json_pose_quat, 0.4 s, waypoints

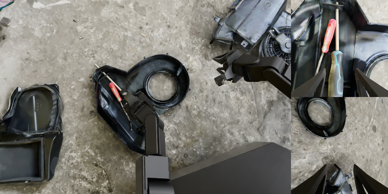R 531 -146 272, 45 43 -78, 83 12 55, 45. L 532 197 85, 49 17 -86, 41 -91 6, 51. Camera 373 196 1465, 11 -4 -99, -34 -94 0
{"right": {"position": [0.531, -0.146, 0.272], "rotation": [0.052, 0.578, 0.747, 0.325], "gripper": 0.045}, "left": {"position": [0.532, 0.197, 0.085], "rotation": [0.028, -0.940, -0.212, -0.267], "gripper": 0.051}}

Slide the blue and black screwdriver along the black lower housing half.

{"right": {"position": [0.531, -0.146, 0.273], "rotation": [0.051, 0.577, 0.747, 0.326]}, "left": {"position": [0.533, 0.200, 0.071], "rotation": [0.027, -0.940, -0.212, -0.266], "gripper": 0.052}}
